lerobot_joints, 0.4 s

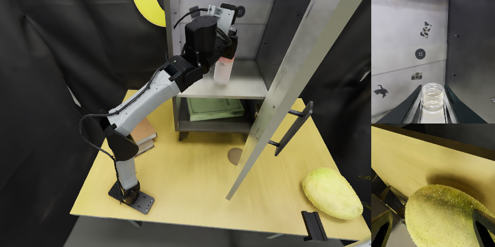R joints -46 142 129 -92 -43 12, 382 -539 95, 36 61 -70, -78 -22 -59, 97. L joints -31 101 122 -16 -23 2, 464 108 548, 99 -14 9, -14 -99 0, 27. Camera -111 1 781, 58 26 -77, 41 -91 0
{"right_j1.pos": -45.7, "right_j2.pos": 142.2, "right_j3.pos": 129.1, "right_j4.pos": -91.9, "right_j5.pos": -43.2, "right_j6.pos": 12.4, "right_grip.pos": 99, "left_j1.pos": -31.1, "left_j2.pos": 100.9, "left_j3.pos": 122.4, "left_j4.pos": -16.3, "left_j5.pos": -23.3, "left_j6.pos": 2.1, "left_grip.pos": 27}

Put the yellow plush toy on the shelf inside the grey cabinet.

{"right_j1.pos": -46.5, "right_j2.pos": 137.6, "right_j3.pos": 119.3, "right_j4.pos": -87.7, "right_j5.pos": -38.8, "right_j6.pos": 17.2, "right_grip.pos": 100, "left_j1.pos": -33.0, "left_j2.pos": 91.7, "left_j3.pos": 112.4, "left_j4.pos": -15.2, "left_j5.pos": -26.7, "left_j6.pos": 2.5, "left_grip.pos": 23}
